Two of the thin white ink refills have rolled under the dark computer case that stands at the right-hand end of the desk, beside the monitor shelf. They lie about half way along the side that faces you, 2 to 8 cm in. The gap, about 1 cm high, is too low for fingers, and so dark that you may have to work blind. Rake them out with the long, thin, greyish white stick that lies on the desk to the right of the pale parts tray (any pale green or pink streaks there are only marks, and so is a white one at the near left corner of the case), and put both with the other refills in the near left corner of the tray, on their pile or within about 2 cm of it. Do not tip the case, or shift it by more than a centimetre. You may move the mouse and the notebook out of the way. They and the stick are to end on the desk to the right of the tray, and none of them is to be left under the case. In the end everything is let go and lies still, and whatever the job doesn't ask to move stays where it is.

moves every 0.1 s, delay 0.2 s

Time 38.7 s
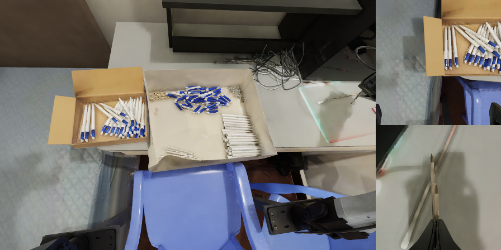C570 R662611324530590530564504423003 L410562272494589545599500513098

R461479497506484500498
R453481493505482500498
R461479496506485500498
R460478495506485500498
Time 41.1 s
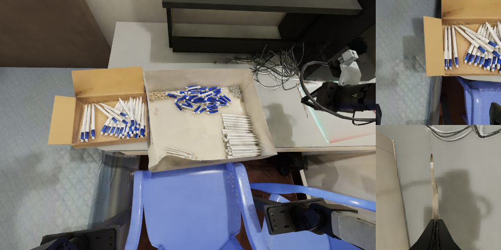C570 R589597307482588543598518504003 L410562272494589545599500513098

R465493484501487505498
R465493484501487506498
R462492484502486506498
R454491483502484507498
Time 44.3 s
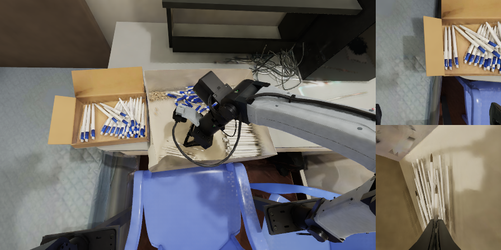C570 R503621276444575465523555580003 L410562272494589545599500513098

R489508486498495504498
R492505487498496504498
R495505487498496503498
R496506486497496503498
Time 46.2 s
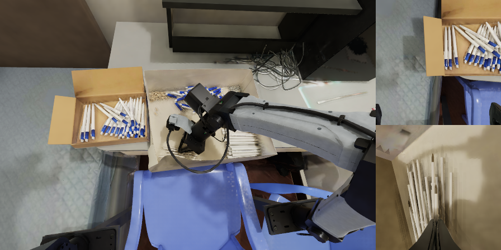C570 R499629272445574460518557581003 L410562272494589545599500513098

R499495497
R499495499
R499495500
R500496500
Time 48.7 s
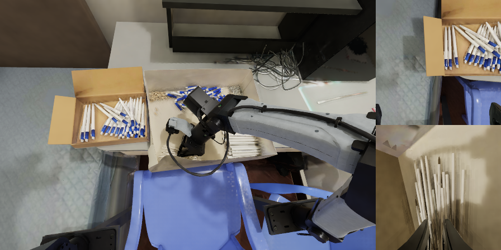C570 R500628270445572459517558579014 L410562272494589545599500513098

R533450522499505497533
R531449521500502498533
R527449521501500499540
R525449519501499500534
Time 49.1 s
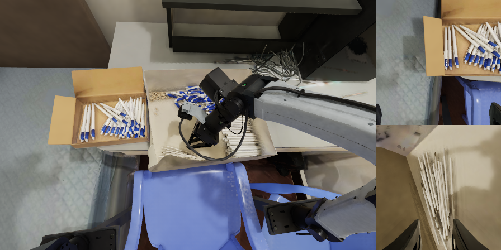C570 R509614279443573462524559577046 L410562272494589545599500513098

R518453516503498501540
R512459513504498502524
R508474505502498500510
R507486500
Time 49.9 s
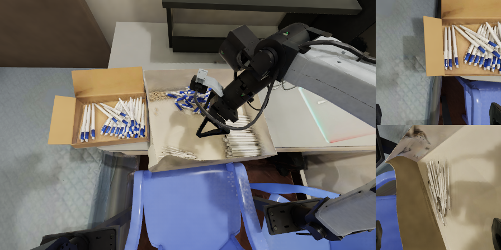C570 R514598286442573465521555580097 L410562272494589545599500513098

R503495502
R503495502
R503496502
R503495503
R503495503
R503495503
R503495503
R503495503
R503496503
R503497503
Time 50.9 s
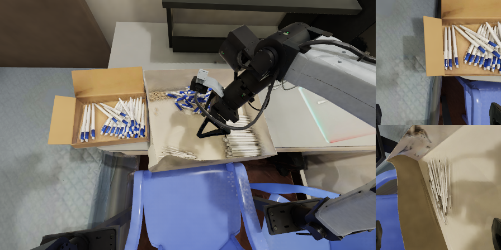C570 R514598286442573464521556580097 L410562272494589545599500513098

R502497503
R502497503
R502497503
R502496503
R502497503
R502497503
R502497503
R502497503
R502497503
R502498503
R502498503
R502498502
R502498502
R502498502
R502498502
R502498502
R501498502
R501498502
hold
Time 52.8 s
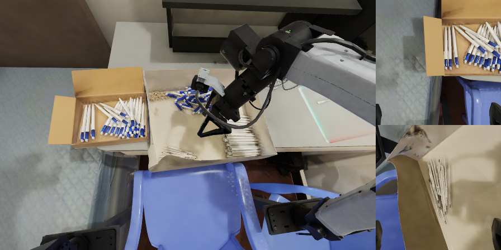C570 R514597286442573465522556580097 L410562272494589545599500513098

hold
hold
hold
hold
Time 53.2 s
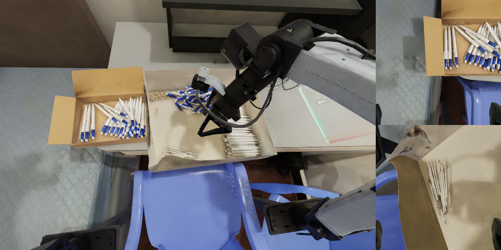C570 R514597286442573465522556580097 L410562272494589545599500513098

done
